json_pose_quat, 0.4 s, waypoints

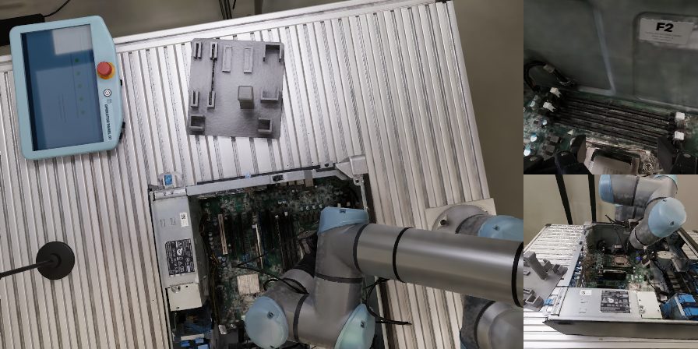R 293 -34 48, -52 -20 -83, -18 98 -12, 70. Camera 424 -163 1088, -1 -6 -100, -98 19 0
{"arm": {"position": [0.293, -0.034, 0.048], "rotation": [0.278, 0.071, -0.954, 0.083], "gripper": 0.070}}

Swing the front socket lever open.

{"arm": {"position": [0.292, -0.036, 0.037], "rotation": [0.278, 0.070, -0.954, 0.083]}}
